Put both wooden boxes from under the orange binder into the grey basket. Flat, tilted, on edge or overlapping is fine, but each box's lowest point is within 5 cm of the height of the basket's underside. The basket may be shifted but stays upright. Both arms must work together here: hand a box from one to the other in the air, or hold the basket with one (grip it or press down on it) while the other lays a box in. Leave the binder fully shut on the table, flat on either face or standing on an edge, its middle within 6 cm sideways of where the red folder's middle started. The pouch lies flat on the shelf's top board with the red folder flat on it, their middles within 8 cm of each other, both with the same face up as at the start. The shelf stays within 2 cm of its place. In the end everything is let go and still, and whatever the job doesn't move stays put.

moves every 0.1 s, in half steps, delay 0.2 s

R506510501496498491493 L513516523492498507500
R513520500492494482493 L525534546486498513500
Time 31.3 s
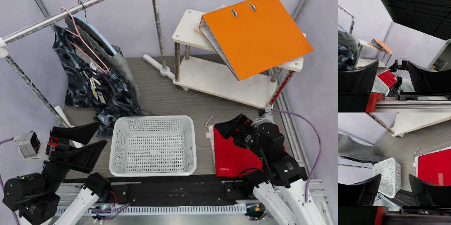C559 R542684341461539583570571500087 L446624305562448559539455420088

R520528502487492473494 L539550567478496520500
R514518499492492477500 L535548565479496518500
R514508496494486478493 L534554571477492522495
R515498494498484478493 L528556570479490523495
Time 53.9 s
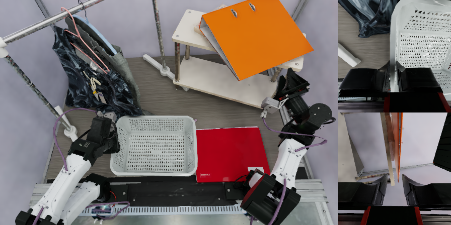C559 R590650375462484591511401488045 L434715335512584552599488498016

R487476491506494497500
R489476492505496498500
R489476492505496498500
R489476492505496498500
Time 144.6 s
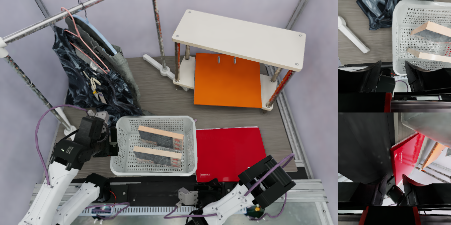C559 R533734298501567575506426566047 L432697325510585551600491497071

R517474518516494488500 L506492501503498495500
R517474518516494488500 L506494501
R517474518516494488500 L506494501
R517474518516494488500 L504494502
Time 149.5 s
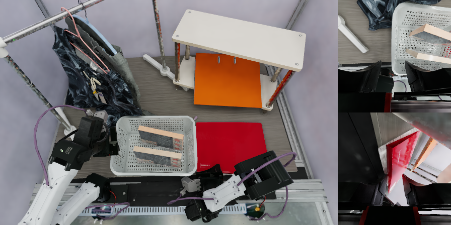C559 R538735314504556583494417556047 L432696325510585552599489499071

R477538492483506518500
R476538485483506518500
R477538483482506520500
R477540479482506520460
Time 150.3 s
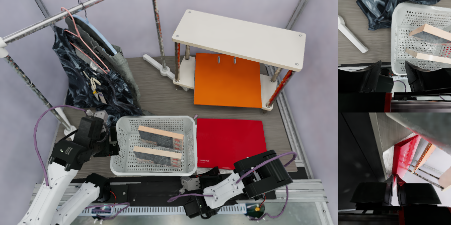C559 R537737315503556583495418556006 L433696325511584553599488499071

R487528482485506510500
R490524485489506508500
R490520485489504508500
R491520488489504508500
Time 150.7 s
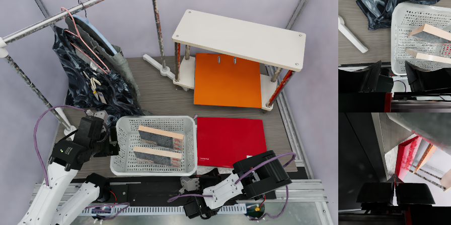C559 R536738315502558582497418558000 L433696325511584553599488498071

R489518487489504508500
R491518488489504508500
R492518486490504506500
R491516488490504506500
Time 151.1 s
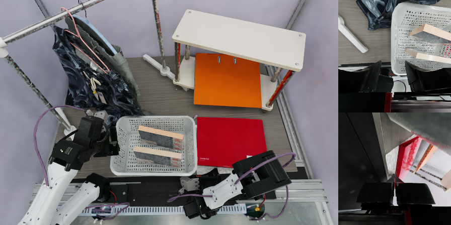C559 R536738315502558582498418558000 L433696325511584553599488498071

R491516488490504506500
R491516488490504506500
R491516488490504506500
R491516488490504506500
R492514489492504507500
R493512492493502505500
R494508494
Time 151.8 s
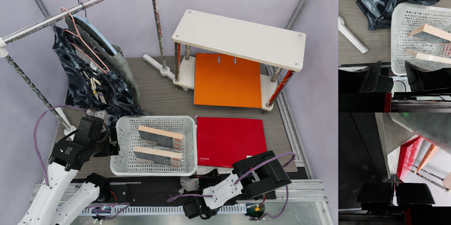C559 R536739314502560580499420560000 L433696325511584553599488498071

R494508494
R494508494
R494508494
R494508494
R494506494
R496506495
R496506495
R496506495
R496506495
R496506495
R496506495
R496504495
R495504497
R495504497
R495504497
R494476485
R493446476
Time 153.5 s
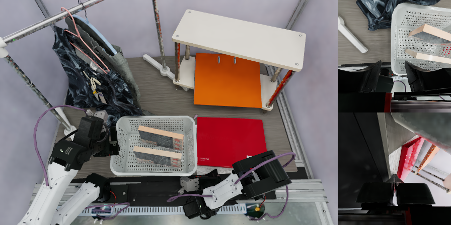C559 R536740314502560580499420560000 L433696325511584553599488498071

R487408466490492506500
R482376465487482507500
R498358495487474500500
R514358521490472490500
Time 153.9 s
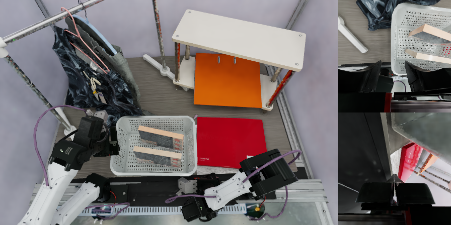C559 R531735308497567574505426567000 L433696325511584553599488498071

R529386555494474478500
R537412575498480474500
R544438587500484470500
R543452589500484470500
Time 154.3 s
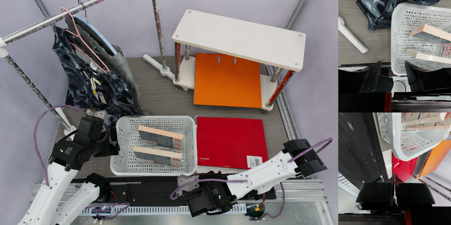C559 R528719308484576563505436577000 L433696325511584553599488498071

R541460588499484472500
R536468588500484475500
R535476587501484478500
R536482588500484479500
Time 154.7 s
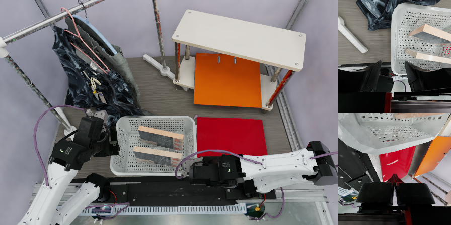C559 R535713322491580559500441581000 L433696325511584553599488498071

R540488590500484479500
R543494589499484481500
R531498565501482482500
R533504561501480482500
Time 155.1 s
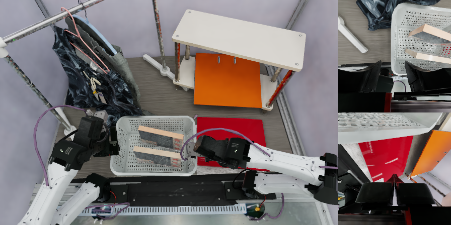C559 R541711336494582557499443582000 L433696325511584553599488498071

R537510561501480482500
R541512559500486484500
R551514566500488484500
R546516566500484484500
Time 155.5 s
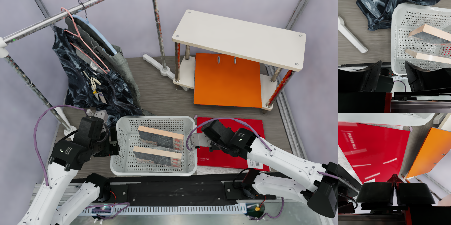C559 R545711344494583556495444583000 L433696325511584553599488498071

R548522567500484484500
R553530570500486484500
R549534570500484484500
R547538573500482484500
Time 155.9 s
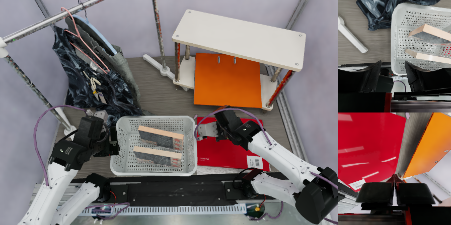C559 R554713356497583556492444583000 L433696325511584553599488498071

R534530555499484486500
R526538553500484487500
R519546553501482485500
R521560562500484484500
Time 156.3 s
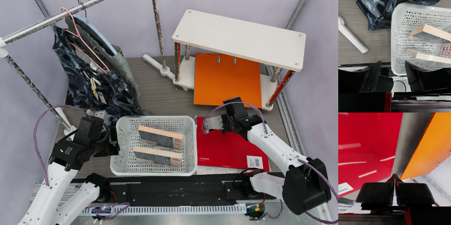C559 R560718365497584555488445583000 L433696325511584553599488498071

R524552547500488484500
R517546548501490485500
R508540543504490488500
R507544545504492488500
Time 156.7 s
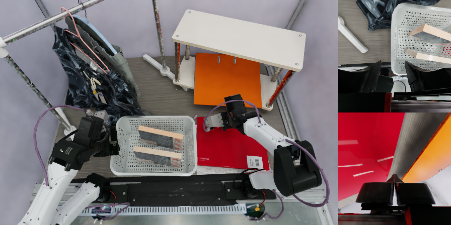C559 R563726373498584554480447582000 L433696325511584553599488498071

R508534532501496489500
R510526528502498492500
R510520524501500494500
R511520522501500494500
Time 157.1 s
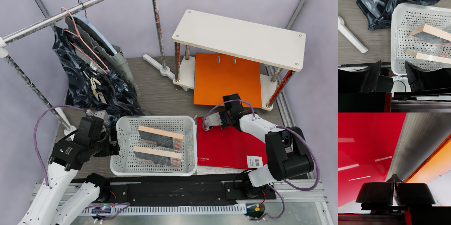C559 R562732379498584554475447581000 L433696325511584553599488498071

R511518522501500494500
R508510518501500494500
R508508514
R508510511
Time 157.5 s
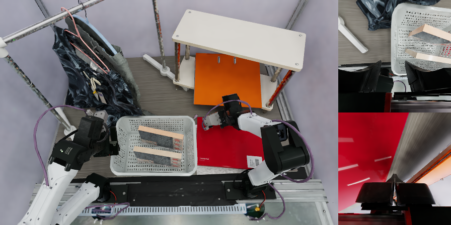C559 R562736381498584554475447581000 L433696325511584553599488498071

R509512509
R511514506
R510512503499502493500
R512508499498502495500
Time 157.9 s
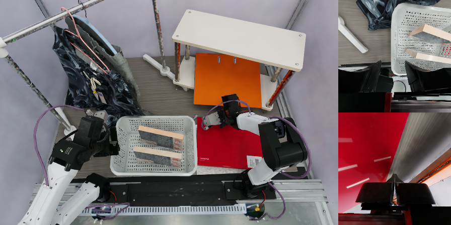C559 R562738383497583555475446580000 L433696325511584553599488498071

R512508495498502495500
R512506495497502494500
R513506493497502494500
R512508491497502494500
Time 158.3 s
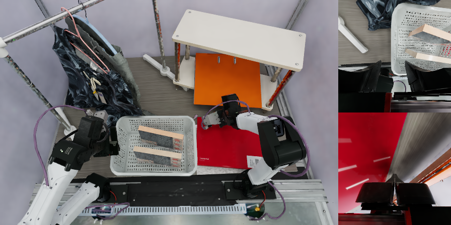C559 R562738384497583556475445580000 L433696325511584553599488498071

R512508491497502494500
R512508491497502494500
R512508491495502493500
R513510489495502493500
R513510489495502493500
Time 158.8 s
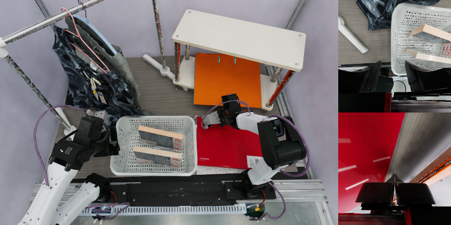C559 R562738384497582557475445579000 L433696325511584553599488498072

R513510489495502493500
R513510489495502493500
R512522491495502493500
R512534491495502493500
R512532491496502495500
R510518494
R509510475
R507512454
R508514434496502495500
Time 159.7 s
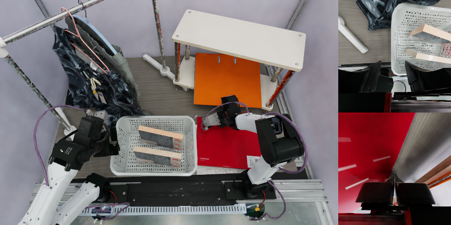C559 R562741384498583556474445580000 L433696325511584553599488498072

R510516419493502496500
R506516417490502497500
R503520415490502497500
R504522413489504499500
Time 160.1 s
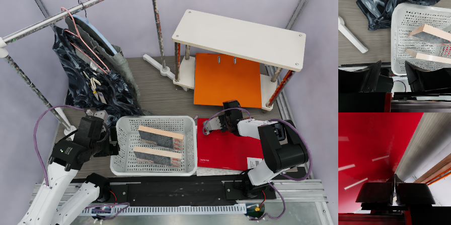C559 R564740379498581559473443578000 L433696325511584553599488498072

R503524411488504498500
R506526410487506500500
R506528410485506499500
R509530407483506498500
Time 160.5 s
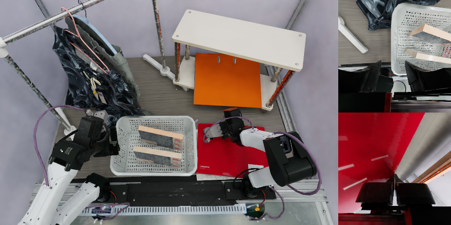C559 R563740370498579561473441576000 L433696325511584553599488498072

R511534404481506497500
R514536419480506496500
R517540432476508494500
R518516471474508493500
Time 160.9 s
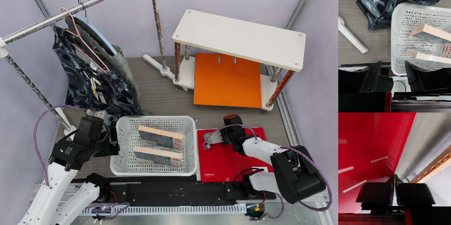C559 R562738364496577564473438574000 L433696325511584553599488498072

R517488502474506493500
R514450499476506494500
R509416491483504498500
R490394465492502502514
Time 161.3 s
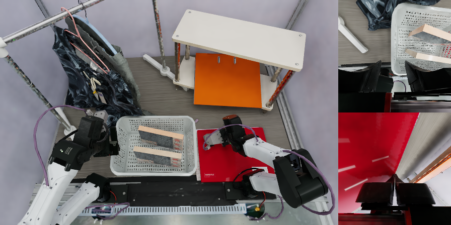C559 R563737363498580560474442577000 L433696325511584553599488498072

R480390441494502506507
R466416420493502508507
R465442410489504508500
R471460411490510506500
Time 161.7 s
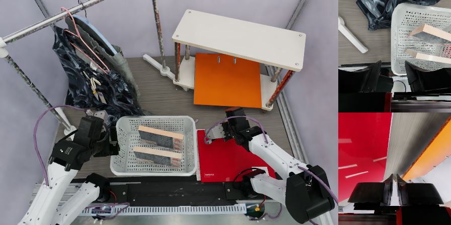C559 R561722361495580560475441576007 L433696325511584553599488498072

R474466413494512503505
R475464416500516504505
R487468436503516504500
R492468439504520505500
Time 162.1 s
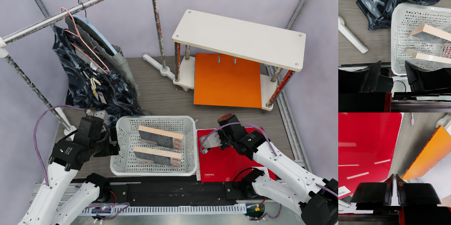C559 R552717348490582557473443577008 L433696325511584553599488498072

R494470440506522506500
R484470432510518507508
R481472430510516510508
R492474439512520511509
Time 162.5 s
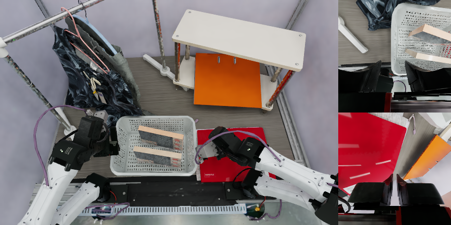C559 R545715336487582556473442577012 L433696325511584553599488498072

R498474444514524512500
R498476449517524511507
R496476452516524513505
R496480457517524511507
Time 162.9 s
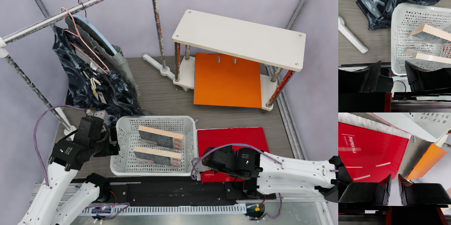C559 R541715324483580558476440576022 L433696325511584553599488498072

R494480460517524514500
R492482459519524515507
R491484459520524513505
R491490459522526514507
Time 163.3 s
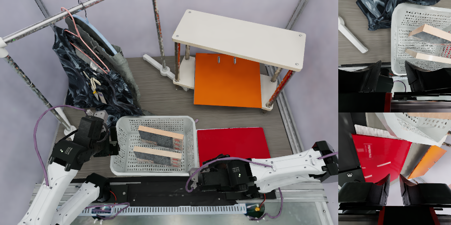C559 R539716317485578560478438575029 L433696325511584553599488498072

R491494459523528512500
R493502458525530513507
R494506456526530512500
R498512462525528513506
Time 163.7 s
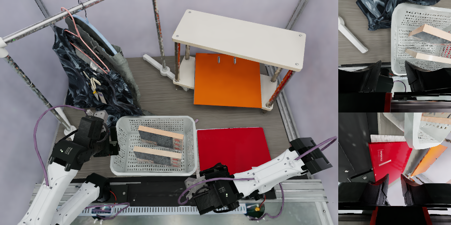C559 R536720308489575566483434573037 L433696325511584553599488498072

R498512470523524512500
R501508478518520512500
R499496486515514510500
R498496492510508510500
